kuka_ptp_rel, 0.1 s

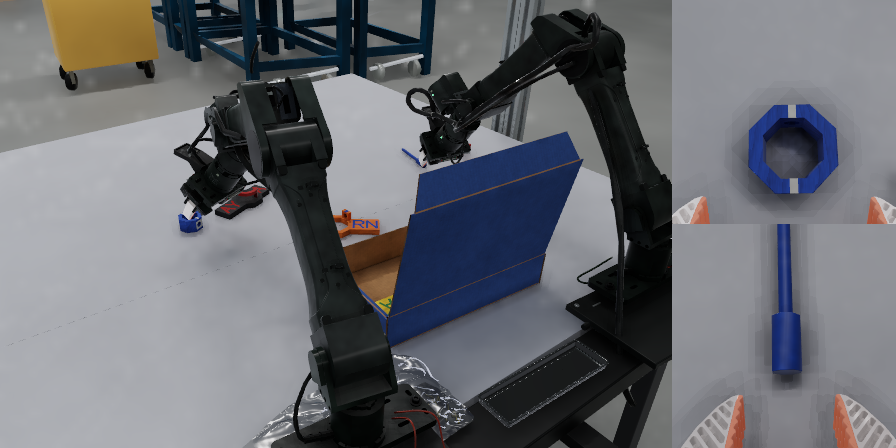R joints 1 126 78 -1 7 8, 540 -307 32, 64 -13 -76, -18 -98 1, 36. L joints -8 139 111 -30 -21 -31, 588 234 58, 56 27 -79, 43 -90 0, 63. Camera -404 589 625, 71 -48 -51, -56 -83 0

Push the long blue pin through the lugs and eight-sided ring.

R: PTP_REL {A1 -0.09, A2 0.91, A3 0.90, A4 0.10, A5 -0.11, A6 -0.29}
R: GRIP(36.0)
L: GRIP(63.8)
